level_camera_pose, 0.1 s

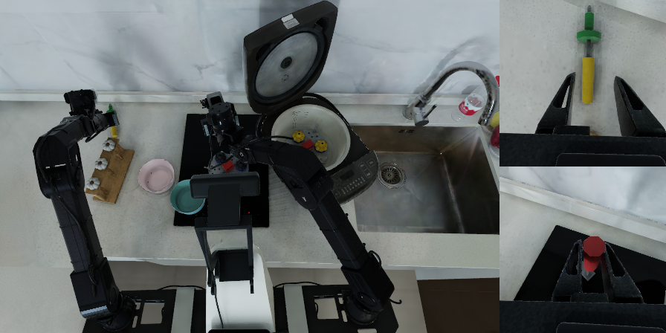R -113 745 498, -29 48 83, 94 1 33, 20. L -505 836 529, -16 80 58, 96 0 26, 41. Camera 1116, -1 92 39, 100 1 0
R472686374471548583594501533020 L374709382484580558596500526041

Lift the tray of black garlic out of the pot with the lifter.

R472686375470547583594501533000 L374709382484580558596500526040
